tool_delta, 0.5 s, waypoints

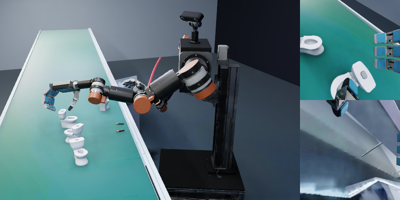R -177 920 2682, -70 71 -10, 9 -4 -99, 141, tips -102 -34 149, -164 -200 127, -135 -219 125, -105 -237 123. L -499 721 1837, -6 88 -47, -99 -13 -11, 65, tips -101 58 140, -113 138 143, -85 152 141, -55 164 136. Base. Head 46 40. Camera 840, 0 34 94, 100 0 0

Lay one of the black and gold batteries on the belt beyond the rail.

R500500500500500500500t500500500 L518506465499501499505 B500500500 E500500
